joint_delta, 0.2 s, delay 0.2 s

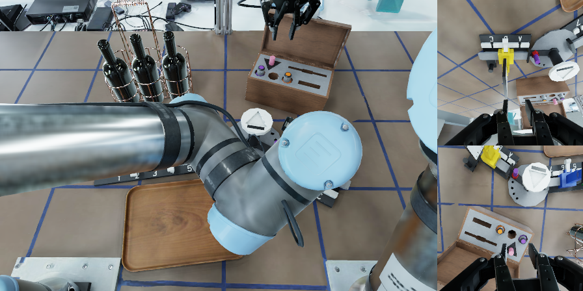R joints 98 -69 74 -96 -90 184, 620 -150 271, 0 0 -100, -7 100 0, 40. L joints -146 -101 -113 -17 106 161, 316 -193 248, 57 -34 -75, 51 86 0, 33. Camera 4 6 702, 54 1 -84, 1 -100 -1

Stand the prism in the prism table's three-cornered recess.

R487636437425502726499 L652716471156377602499
